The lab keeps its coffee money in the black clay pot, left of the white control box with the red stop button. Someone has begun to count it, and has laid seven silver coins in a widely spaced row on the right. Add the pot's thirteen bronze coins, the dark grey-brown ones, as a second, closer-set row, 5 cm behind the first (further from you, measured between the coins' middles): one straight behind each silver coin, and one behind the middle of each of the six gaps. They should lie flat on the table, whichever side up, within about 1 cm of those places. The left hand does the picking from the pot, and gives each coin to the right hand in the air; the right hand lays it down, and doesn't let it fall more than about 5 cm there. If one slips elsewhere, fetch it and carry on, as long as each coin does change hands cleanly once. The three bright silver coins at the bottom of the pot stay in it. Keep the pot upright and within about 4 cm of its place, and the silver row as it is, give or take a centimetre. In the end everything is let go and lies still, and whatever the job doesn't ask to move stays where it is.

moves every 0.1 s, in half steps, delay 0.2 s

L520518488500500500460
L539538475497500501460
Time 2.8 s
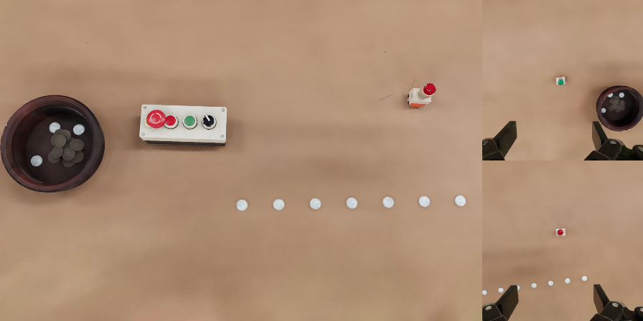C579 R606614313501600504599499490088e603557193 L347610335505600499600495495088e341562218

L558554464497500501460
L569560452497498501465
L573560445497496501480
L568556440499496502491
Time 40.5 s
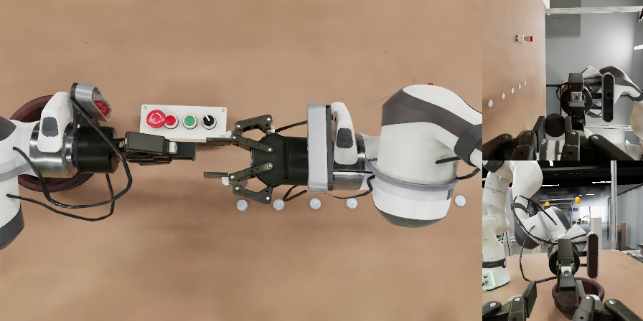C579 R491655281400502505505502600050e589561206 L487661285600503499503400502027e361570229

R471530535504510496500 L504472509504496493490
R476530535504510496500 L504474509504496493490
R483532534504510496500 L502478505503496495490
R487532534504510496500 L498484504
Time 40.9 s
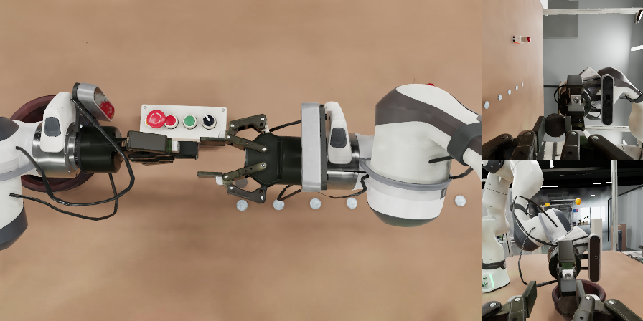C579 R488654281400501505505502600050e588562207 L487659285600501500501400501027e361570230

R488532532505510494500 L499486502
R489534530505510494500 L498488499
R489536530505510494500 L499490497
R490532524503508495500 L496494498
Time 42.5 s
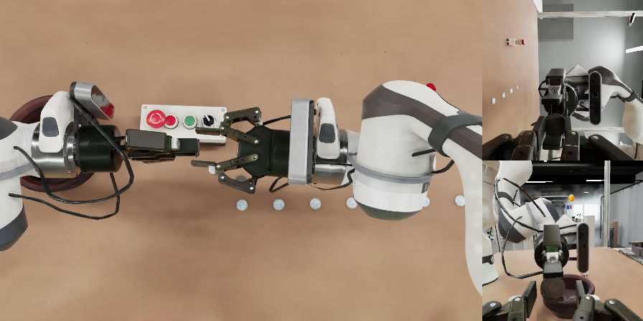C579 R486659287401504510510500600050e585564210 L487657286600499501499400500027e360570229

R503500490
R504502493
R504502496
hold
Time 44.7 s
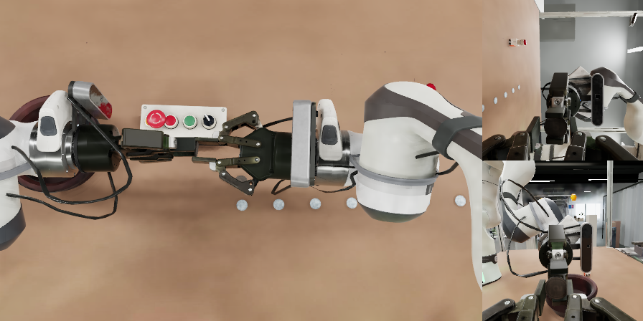C579 R488659285400507507507500600028e587563208 L485658286600503501503400501038e359569227

R577506489499504462490 L403504496496504538500
R559504485498502468490 L422502495497504532500
R555504483498502468490 L418502494498504535500
R556516481496502462490 L413510494497504537500
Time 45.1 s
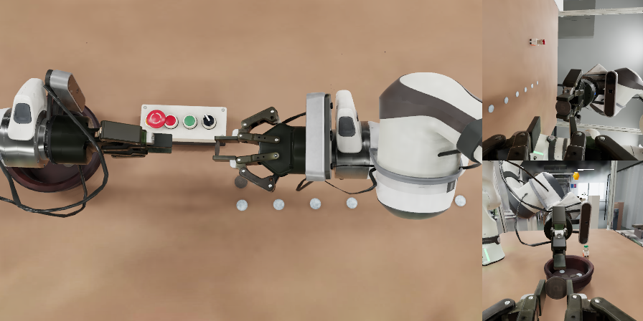C579 R497661286403523507507498600028e592560204 L474659288598519499519402503038e356564221

R547520483497502470490 L427516495498504530500
R541524480497502465490 L420518498496504534500
R538532477497502461490 L413524499496506538500
R529530479498502468490 L429522498495506531500
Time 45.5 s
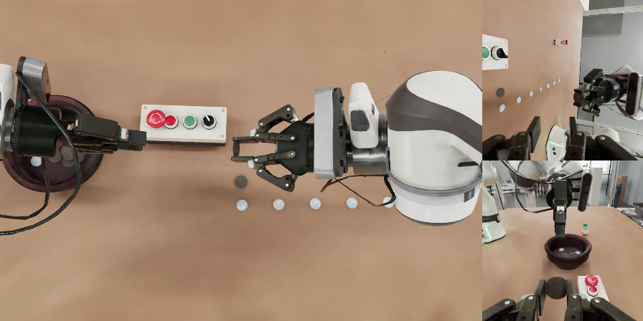C579 R504663286408539506506498600028e596558197 L464660289593535497535407504038e353561213

R525532477497500465490 L425522503496504534500
R528538476497500461490 L417528501496506538500
R522534478496500467490 L432526497497506532500
R518538478497500465490 L426528501496506534500
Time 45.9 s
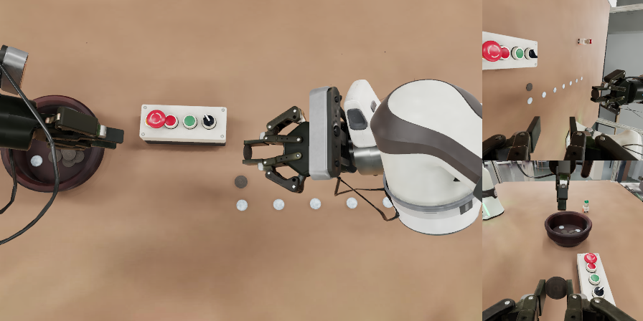C579 R509667285416555506505497600028e597558195 L454662290586550494551414505038e351559208

R520546479496500462490 L419534502495506538500
R516540481497500470490 L433532500495506531500
R512548481499500466490 L429536503496506534500
R513560482497500461490 L424542504494508539500
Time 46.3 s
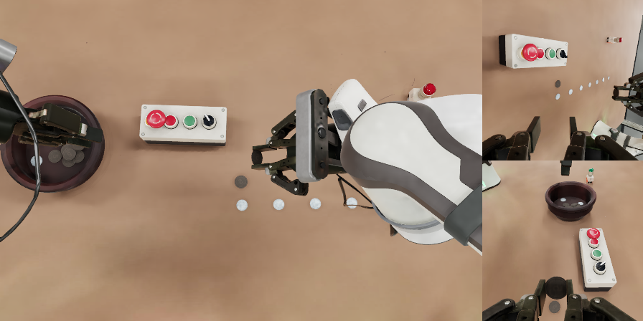C579 R513672284429570504504498600028e597557193 L444665291575566491566425506038e350558206

R508552484498500468490 L443534503495506531500
R505566485497500465490 L443536507495506533500
R507582486496500458490 L437542509495508538500
R508600488496500451490 L428552511493508546500
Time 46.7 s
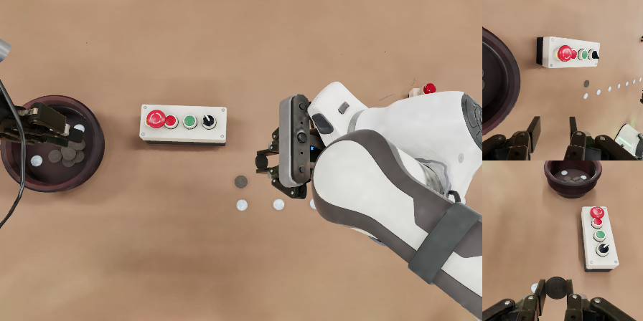C579 R515676283442581504502497600028e595558193 L433670292561578489579439506038e349558205

R504608488495500448490 L428558515489510548500
R496614491495498448490 L433568513487510549500
R492616498495498448490 L440576512485510548500
R489620504495498448490 L449586512485510548500
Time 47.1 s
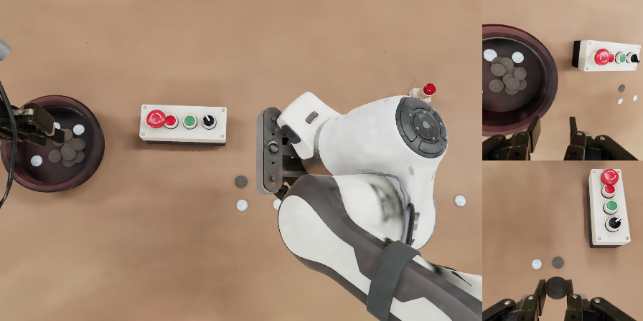C579 R519688280468595503501497600028e590559198 L421676294537592488593463505038e349559207

R487620503495498453490 L457588510483510547500
R490598502494500463490 L475572505485510535500
R494582504493500474490 L485568504485508526500
R500564504493500483490 L486564502487508521500
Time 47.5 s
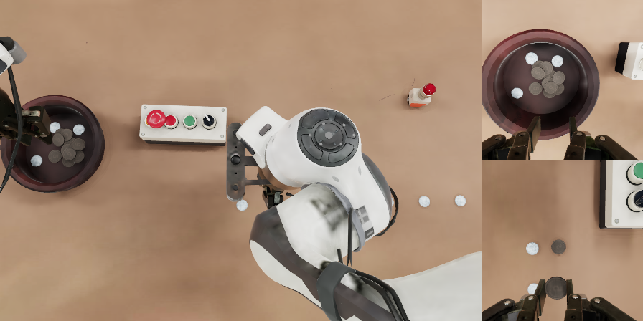C579 R517702280491600503499497600028e582563206 L413686295514598484599486504038e351561215

R503550504495500488490 L482560500488508519500
R504542500496500491490 L486554497489508517500
R505538498496500491490 L488548496488506514500
R504534496496500491490 L491538496489506513500
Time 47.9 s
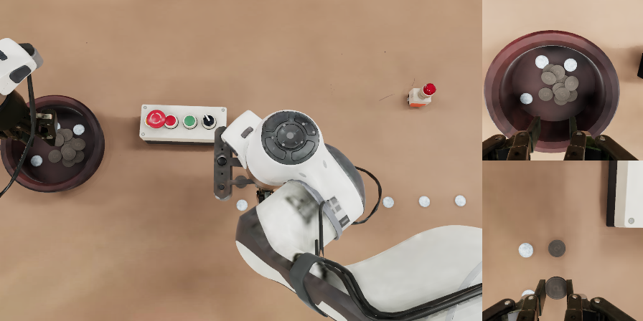C579 R517708281496600502499498600028e577567211 L411693296506598482600494503038e353564221

R503536495497500492490 L493530496491506509500
R503538495496500494490 L496522496490506506500
R502540496496500494490 L496518496491506504500
R501538498 L496516496491506504500
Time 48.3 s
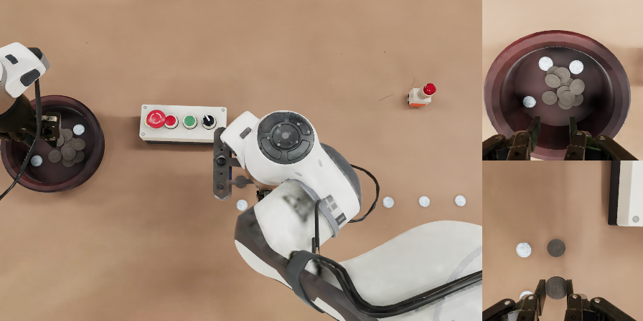C579 R517710281498600501499499600028e575568212 L410696296503598482600497503038e354565223

R500538500 L496518494491506504500
R500538500 L497516496494506504500
R500534500 L501514498495504502500
R501530498 L502508501
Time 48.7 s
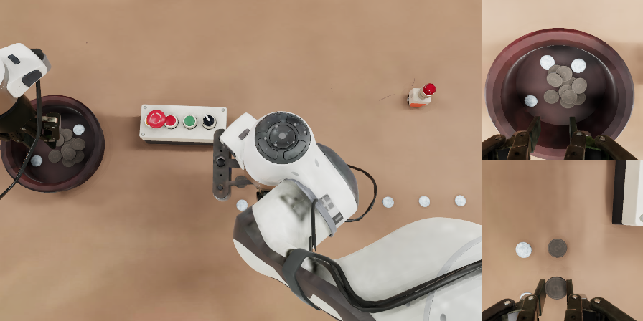C579 R517712280498600500499500600028e574568213 L410696296501598480600499502038e355566224

R501526498
R501524498
R501524498 L498494499
R501524498 L497494496
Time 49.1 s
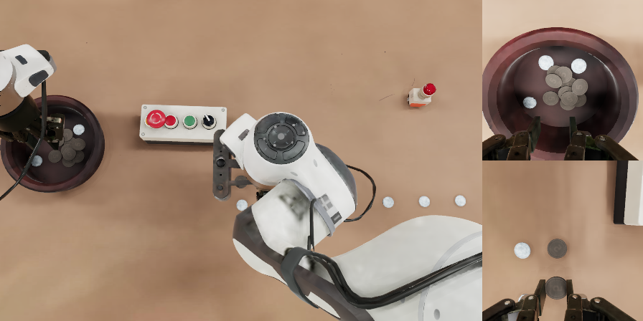C579 R517713280499600500499500600028e574569214 L410698296500597477600500501038e356567226

R498522499 L497496496
R497516501 L497496496
R497508501 L497496496
L497496496
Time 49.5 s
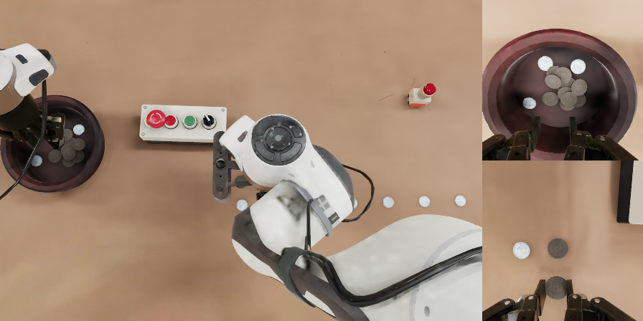C579 R518716280500600500499500600028e572570214 L410698296500597478600500501038e356567226

L497496496
R501494498 L497496496
R502496496 L497498496
R502496496 L496498496
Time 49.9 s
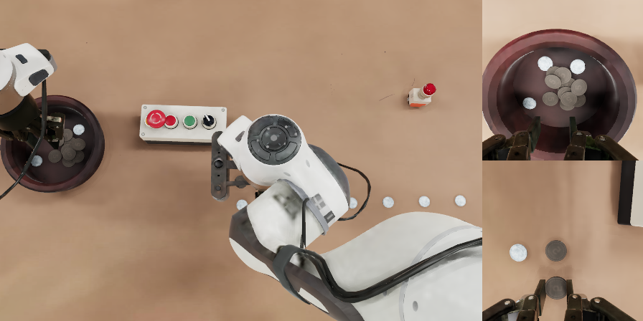C579 R517717281500600500499500600028e571571215 L410698296501597478600500501038e356567226

R502496496 L496500494
R502496496 L496502494
R502496496 L497502496
R502496496
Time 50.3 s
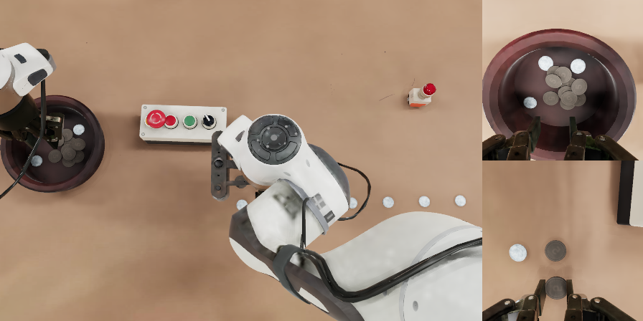C579 R517717281500600500499500600028e571571215 L410698296500598478600500501038e355567226

R502496496
R502496496
R502496496
R502502496 L498506499504514497500
R502506496 L495512497506530496500
R502510496 L491516496509542496500
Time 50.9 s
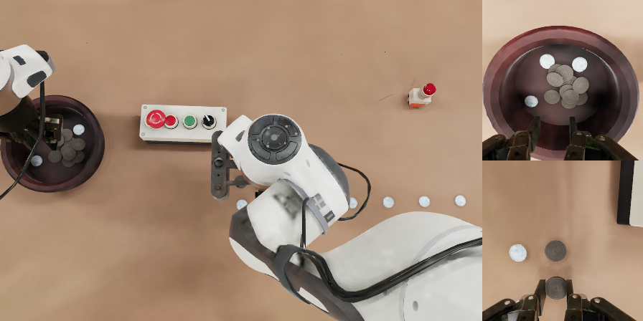C579 R517717281500600500499500600028e571571215 L409698295500597478600500499038e355566225

R502514496 L489520495512548495500
R502518496 L491520496512550495500
R502520496 L494520495512550495500
R501522498 L496518496512550495500
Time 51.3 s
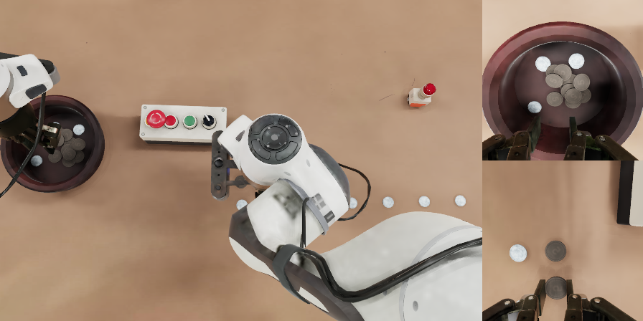C579 R517717281500600500500500600028e571571215 L407700295498598481597497477038e355566225

R500524500 L497518496513550493500
R498524499 L497518496513550493500
R498526499 L496518498513550493500
R497526501 L496518498513552493500
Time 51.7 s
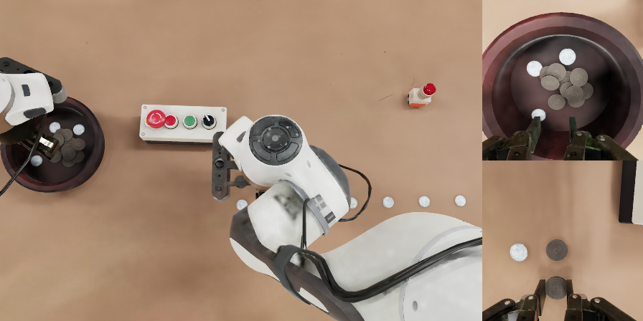C579 R518717280500600500500500600028e571571215 L407703294497599486588496453038e355565223

R497524501 L498518499513552493500
R497524501 L500518500513550493500
R497522501 L500516500512550495500
R497522501 L502516501512550495500
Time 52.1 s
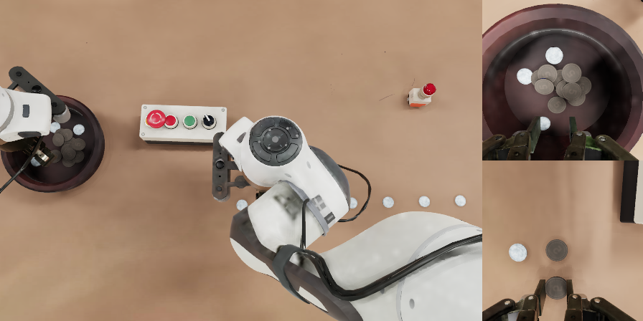C579 R518718280500600500500500600028e571571215 L406706293498600491575496434038e354565222

R497520501 L502516501513550493500
R497520501 L504524502512540495500
R497520501 L502528501509530496500
R497520501 L504530502506520496500
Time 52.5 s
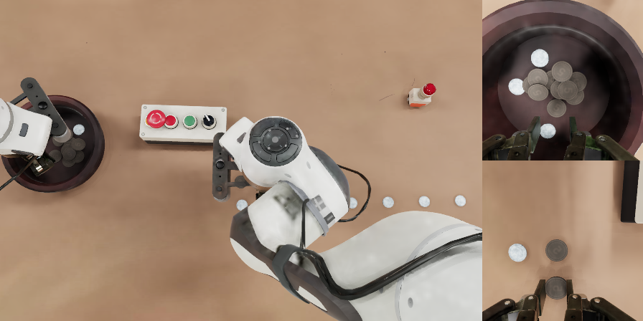C579 R518719280500600500500500600028e570571215 L405709293499600497553498415038e354565222

R497518501 L507530504504516496500
R497514501 L510530507504510497500
R497506501 L512532508502506496500
L513528509
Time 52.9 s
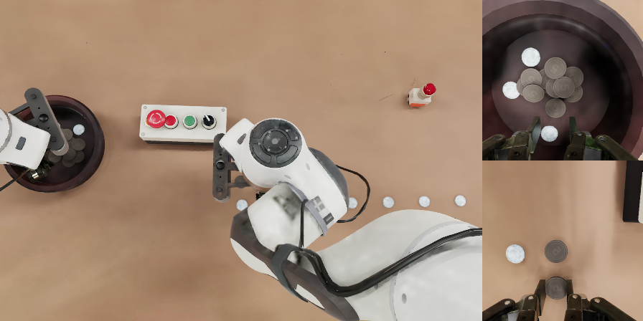C579 R518721280500600500500500600028e570572216 L404712292499600499546500411038e354565223

R496496503 L513526511
R498494504 L510522512
R498494504 L510520512
R498494504 L510518512
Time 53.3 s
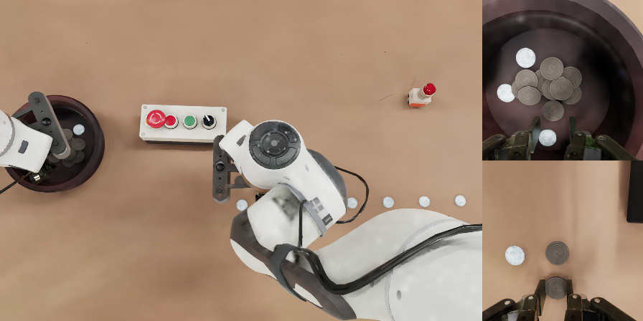C579 R518722280500600500500500600028e569573217 L405714291499600499545500410038e354565224

R499496502 L510518512
L510518512
L509518513
L509518513
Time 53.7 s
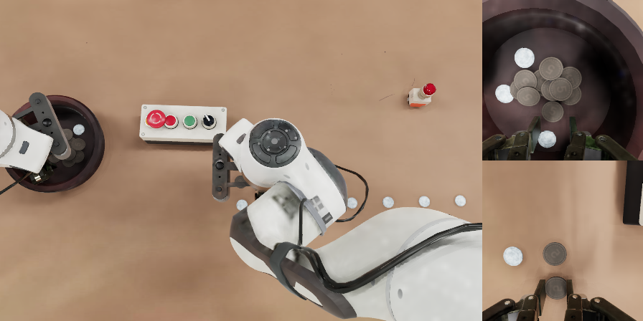C579 R517721281500600500499500600028e569573217 L405715291500600499544499410038e354566225

L509518513
L509518513
L510518512
L510518512
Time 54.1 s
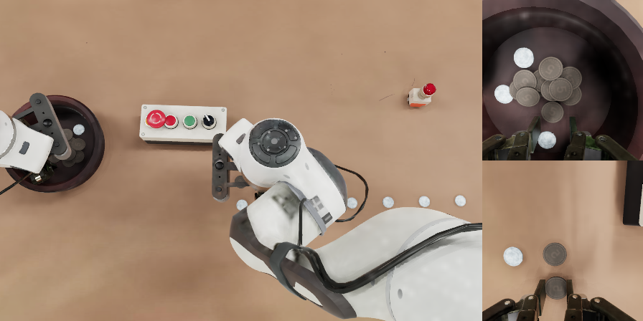C579 R517721281500600500499500600028e569573217 L405715291500600499544499410038e354566225

L510516512
L508514511
L508510511
L508510511
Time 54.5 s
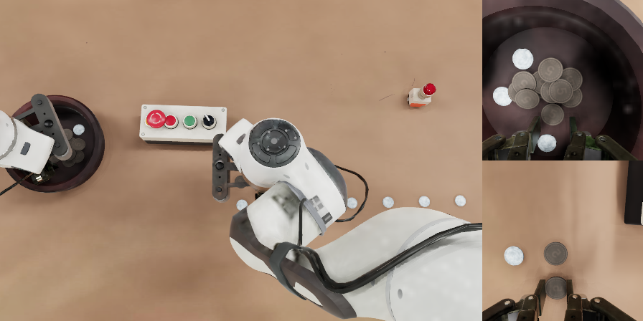C579 R517721280500600500499500600028e569573217 L405716292500600500543500410038e354567226

L509508509
L509506509
L508504506
L505502503
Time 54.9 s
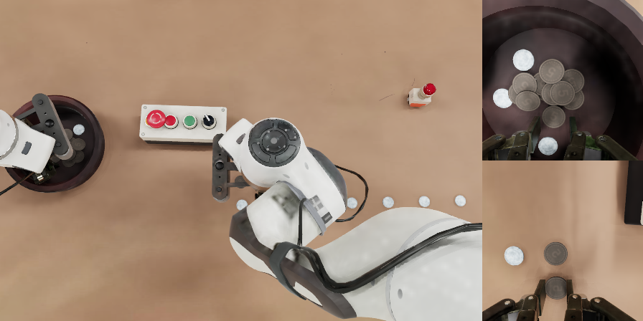C579 R517721280500600500499500600028e569573217 L405717293500600500544500410038e354567227

L504502500
L504504497
L502504496
L502502496
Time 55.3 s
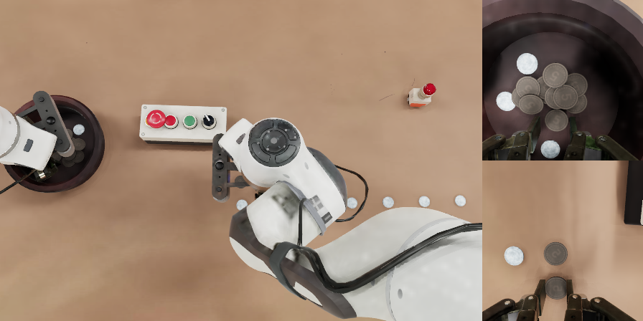C579 R517721280500600500499500600028e569573217 L406717293501600500544500410038e354567228

L502502496
L502502496
L502502496
L502502496
L502502496
L502502496
R501498498500500500514 L502504496500500500462
R501498498500500500510 L502504496500500500462
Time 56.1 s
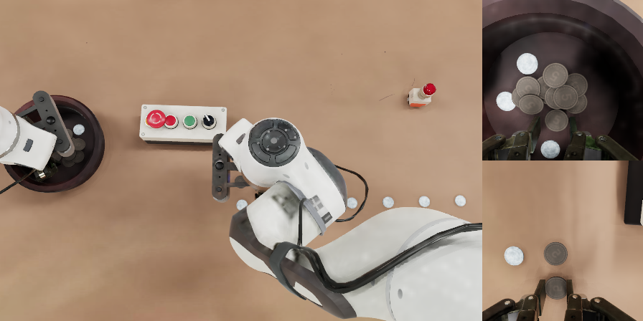C579 R517721280500600500499500600028e569573217 L406717293501600500545500410038e354567228

R501498498500500500510 L502504496500500500462
L496504500499500502473
L494504499499500502473
L494504499499500502473
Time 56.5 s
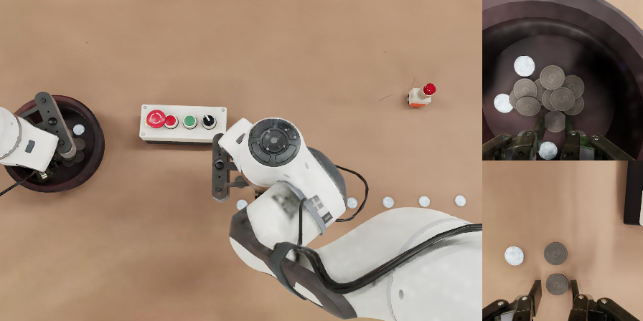C579 R517721280500600500499500600038e570572217 L407717293501600500544500410027e354567228

L494504499
L494504499
L494504499
L494504499
L494504499
L494504499
L494504499
L494504499
L494504499
L494504499
L494504499
R500494500500500500512 L494498499
R500488500500500500512 L494494499
R500466500500500500511 L496468500499494502490
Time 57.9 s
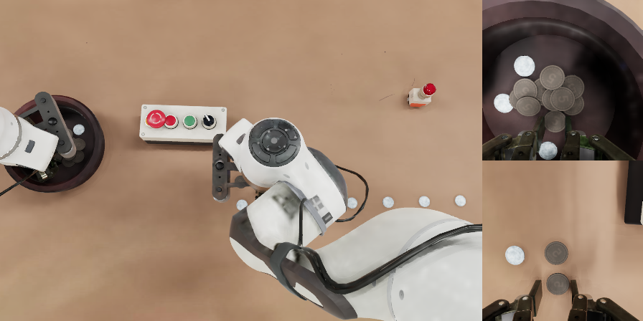C579 R518721280500600500499500600039e570572216 L407717293501600500544500410027e354567228

R500446500 L495444502499488502490
R500420500 L496422503499476502490
R502400501 L496400503499468502490
R503398504502500514500 L497386501500462500490
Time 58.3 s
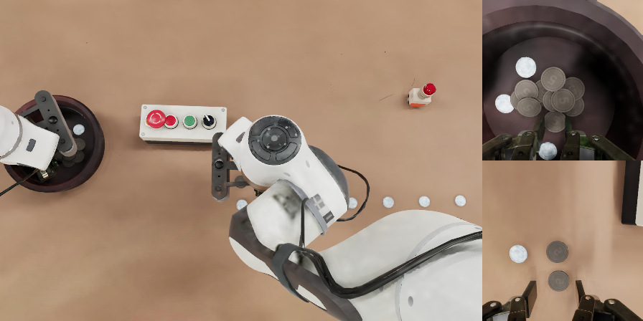C579 R517716280500600499499501600050e572570214 L407715294501600500548500412027e354567226

R504406504504500529500 L496380498500458500490
R509416504503500539500 L502380492493464487490
R513424504504502542500 L509384487486470475490
R514428507504502545500 L518390482482476464490
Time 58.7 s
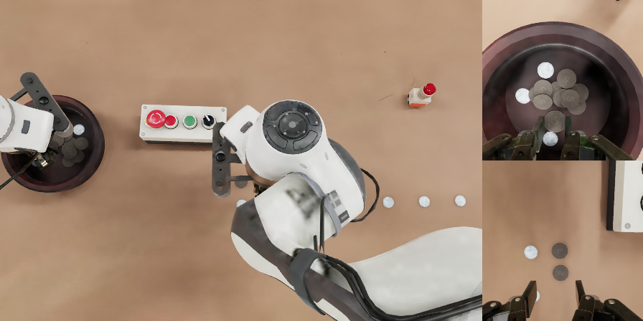C579 R516703280491600498499502600050e579565208 L409705296501600500562499421027e353564221

R512430508504502545500 L522394482482480460490
R509430509507502544500 L534400481481484457490
R508432511505502543500 L547402479482484455490
R508432511505502543500 L559406476482486455490
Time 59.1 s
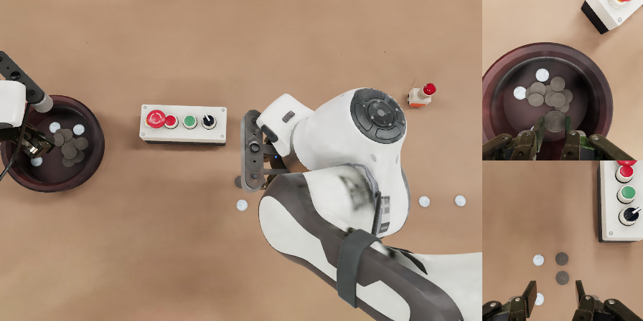C579 R517692280467594497499502600050e588561202 L412692296518598493572482433027e351561214

R506434510504502542500 L568408476483486453490
R505434512503502544500 L578412474481486453490
R505436512501502543500 L582412474482484451490
R503438513500502545500 L586416476485484450490
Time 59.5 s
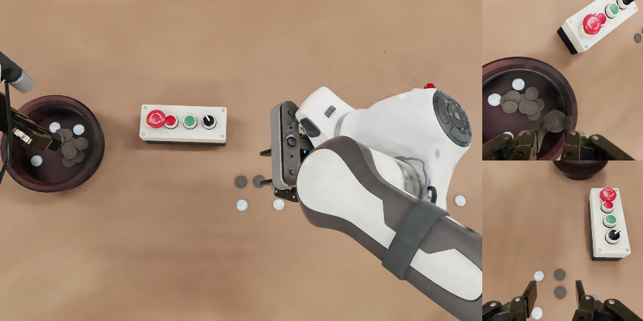C579 R517682281445584500499500600050e593558196 L421683294539591486572461443027e350560211

R502440514500502545500 L589418478485484450490
R503458513500502531500 L564432483492490462490
R500462513501502530500 L566434484492490462490
R494462513501502534500 L577434485491490460490
